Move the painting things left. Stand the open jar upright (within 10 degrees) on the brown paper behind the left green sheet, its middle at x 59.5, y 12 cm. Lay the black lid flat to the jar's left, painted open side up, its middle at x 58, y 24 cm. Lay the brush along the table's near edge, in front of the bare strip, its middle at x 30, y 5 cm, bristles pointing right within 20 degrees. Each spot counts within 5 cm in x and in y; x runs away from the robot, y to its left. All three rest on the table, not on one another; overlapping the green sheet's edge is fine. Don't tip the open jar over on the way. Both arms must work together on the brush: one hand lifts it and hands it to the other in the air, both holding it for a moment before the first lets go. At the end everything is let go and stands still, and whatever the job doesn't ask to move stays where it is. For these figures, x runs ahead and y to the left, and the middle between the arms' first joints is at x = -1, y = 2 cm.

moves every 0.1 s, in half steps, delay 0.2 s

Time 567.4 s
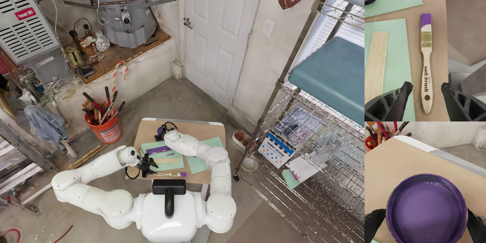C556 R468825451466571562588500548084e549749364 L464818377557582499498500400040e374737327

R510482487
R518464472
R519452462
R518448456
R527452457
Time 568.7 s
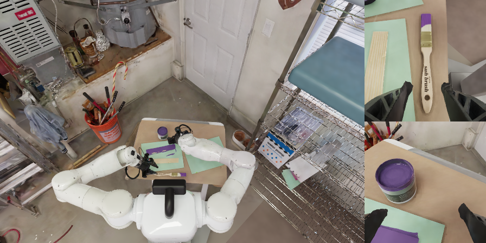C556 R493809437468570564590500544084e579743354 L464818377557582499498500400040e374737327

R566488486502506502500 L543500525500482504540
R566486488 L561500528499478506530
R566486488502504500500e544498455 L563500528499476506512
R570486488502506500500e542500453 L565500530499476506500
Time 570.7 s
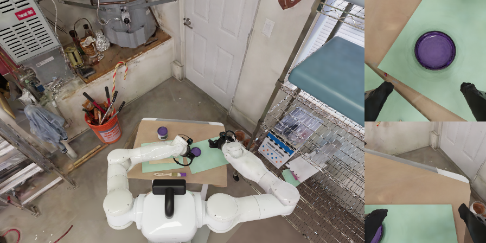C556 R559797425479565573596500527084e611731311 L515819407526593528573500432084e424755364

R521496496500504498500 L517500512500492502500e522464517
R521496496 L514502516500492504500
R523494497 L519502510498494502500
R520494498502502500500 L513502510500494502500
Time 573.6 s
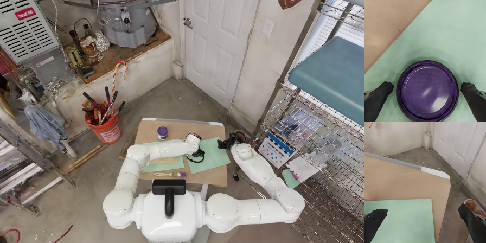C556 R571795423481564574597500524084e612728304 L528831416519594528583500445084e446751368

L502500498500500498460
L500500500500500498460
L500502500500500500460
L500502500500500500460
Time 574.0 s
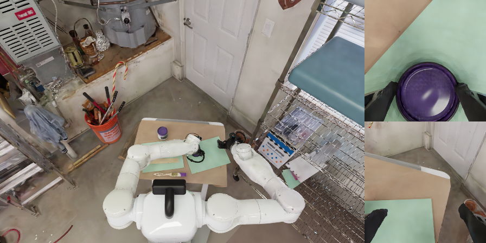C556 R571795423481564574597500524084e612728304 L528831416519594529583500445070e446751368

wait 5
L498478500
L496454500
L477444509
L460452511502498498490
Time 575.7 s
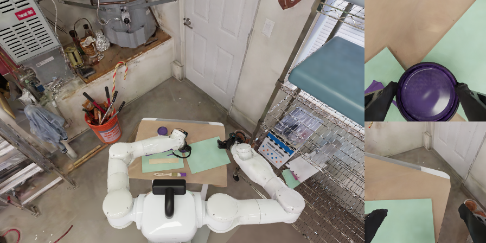C556 R571795423481564574597500524084e612728304 L504823420518594529585500448070e424746368

L434498512500498500490
L436496512e455478488
L436496512500496500490e457476487
L432496514
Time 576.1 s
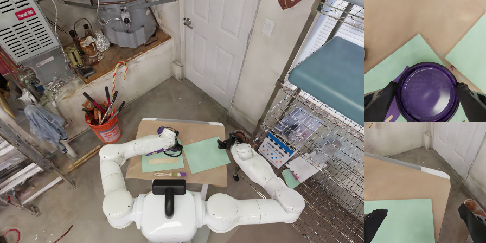C556 R571795423481564574597500524084e612728304 L491823422518594529586500449070e413745365

L432498514502496500490
L434498514
L436498514
L436498516500496500490
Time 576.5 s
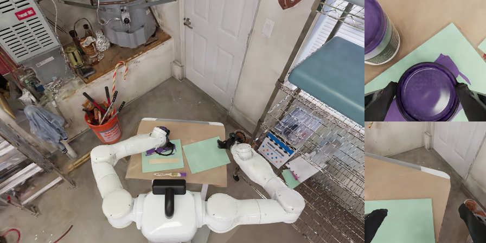C556 R571795423481564574597500524084e612728304 L477823424517594530587500451070e405742361

L435498520
L434498526500496502490e477478489
L434496532502494502490e485476494
L437496539502494500490
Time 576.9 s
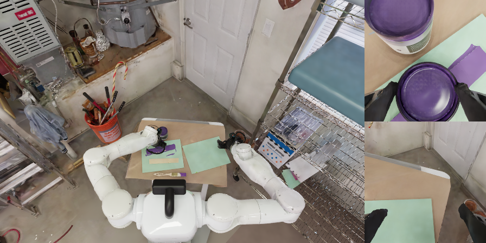C556 R571795423481564574597500524084e612728304 L464824427517594530588499453070e398740357

L440498543502494500490
L442496547502494502490
L449496550500494502490
L453496555500494500490
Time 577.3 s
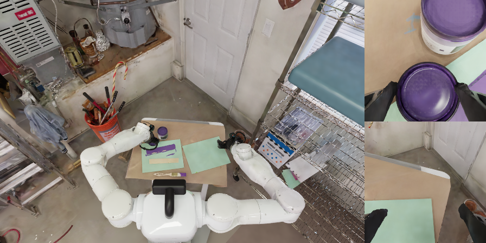C556 R571795423481564574597500524084e612728304 L452824434516594531590500455070e396737356

L473496537e514482514
L474502531502494502490e516482514
L476508533
L472508533
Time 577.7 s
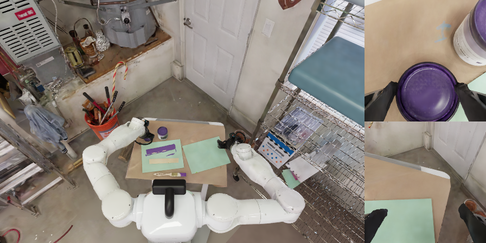C556 R571795423481564574597500524084e612728304 L444824442515594531591499458070e399736358

L483502522
L495510511
L499518506500498500490
L498520504
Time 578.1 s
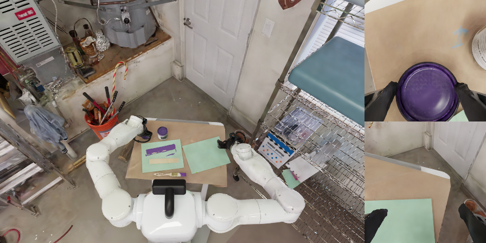C556 R571795423481564574597500524084e612728304 L440826447514594531591500459070e402735361

L497514506e511494507
L499512506e511490507
L495510505
L497510506
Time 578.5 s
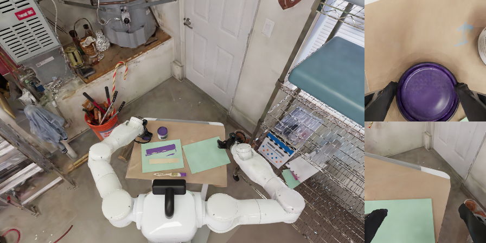C556 R571795423481564574597500524084e612728304 L440830447514594531592500460070e404736362

L499508506
L500504504
hold
hold
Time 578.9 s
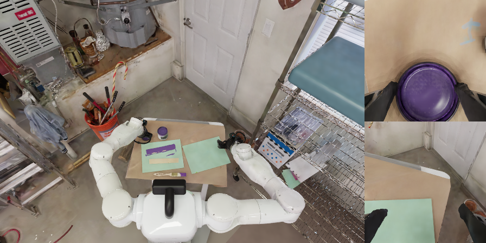C556 R571795423481564574597500524084e612728304 L439832448513594531592500460070e405737362

hold
L502498502502500500516
L502498502502500500516
L502500500500500498512
L500500500
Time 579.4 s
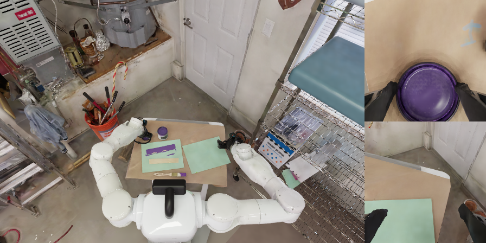C556 R571795423481564574597500524084e612728304 L440832448513594532592501460077e405737362

hold
hold
hold
L497480494
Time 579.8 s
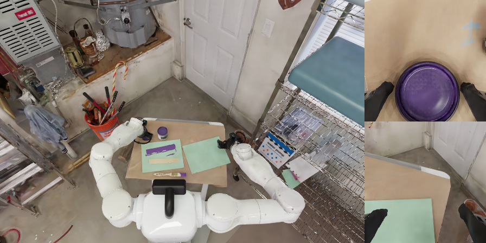C556 R571795423481564574597500524084e612728304 L439832448514594532592500460084e405736362

L496460487
L496444487
L500440486
L498438488
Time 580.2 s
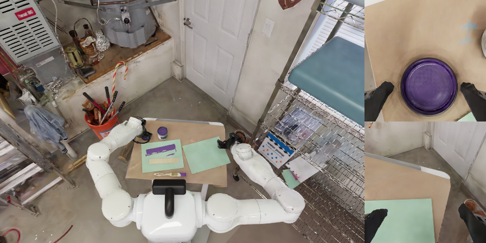C556 R571795423481564574597500524084e612728304 L438828446513594532592500461084e402734361

L498438488
L498440488
L498442488e485458488
L501464494e495470495
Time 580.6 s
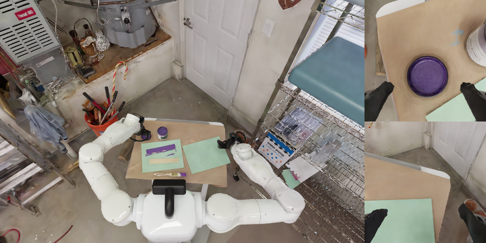C556 R571795423481564574597500524084e612728304 L437816443513594532592500461084e396728357

L496488500
L498504498
L498504498
hold
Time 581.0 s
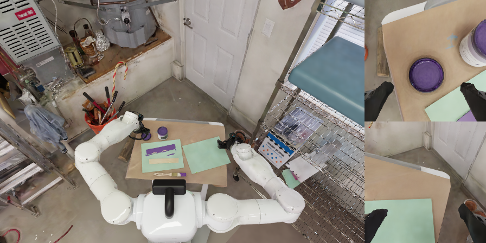C556 R571795423481564574597500524084e612728304 L437809442514594532592500460084e394723356

hold
hold
hold
hold
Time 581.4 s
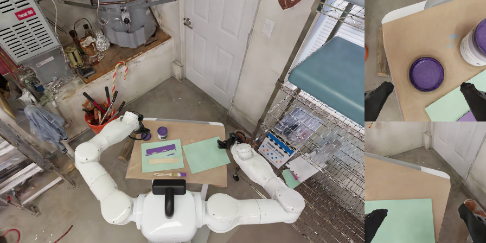C556 R571795423481564574597500524084e612728304 L437809442514594532592500460084e394724356

hold
hold
hold
hold
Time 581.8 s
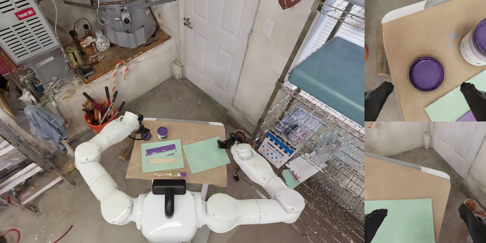C556 R571795423481564574597500524084e612728304 L437810442514594532592500460084e394724356

hold
hold
hold
hold
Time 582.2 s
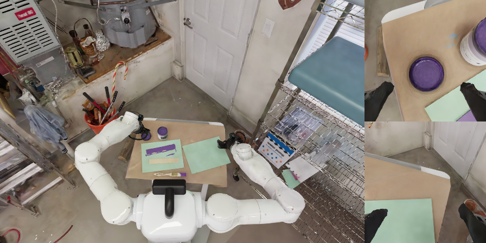C556 R571795423481564574597500524084e612728304 L437810442514594532592500460084e394724356

done
